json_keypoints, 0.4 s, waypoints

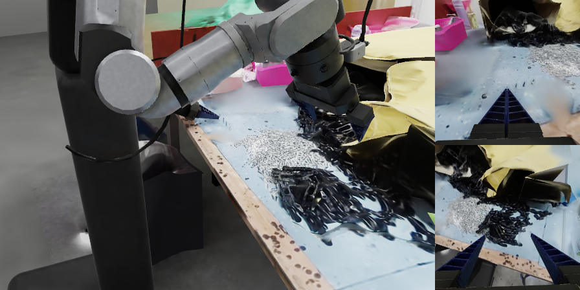R 349 -306 216, 56 17 -81, 28 -96 0, 103. L 309 207 17, 90 -20 -39, -21 -98 0, 3. Camera -117 -840 556, 33 80 -50, 93 -38 0
{"right": {"points": [281.8, -326.2, 313.3, 331.2, -247.1, 215.8, 365.9, -365.5, 215.4]}, "left": {"points": [200.9, 230.4, 63.2, 306.7, 195.5, 17.1, 311.6, 217.9, 17.0]}}

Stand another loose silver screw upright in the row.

{"left": {"points": [200.8, 230.4, 58.9, 306.8, 196.8, 12.7, 311.1, 216.4, 12.7]}}
